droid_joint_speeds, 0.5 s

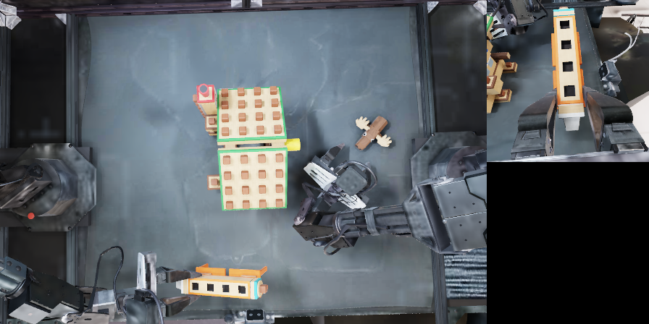R joints 14 32 25 -31 95 163, 52 -237 32, 70 -61 -39, 66 75 1, 64. L joints -52 -4 48 94 44 -128, -202 120 143, -1 -90 -45, -100 0 2, 31. Camera -8 15 856, 7 1 -100, -3 -100 -1

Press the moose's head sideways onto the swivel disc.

[-0.01, 0.00, 0.01, 0.00, -0.01, 0.00, 0.01, 0.00, 0.00, 0.00, 0.00, 0.00, 0.00, 1.00]
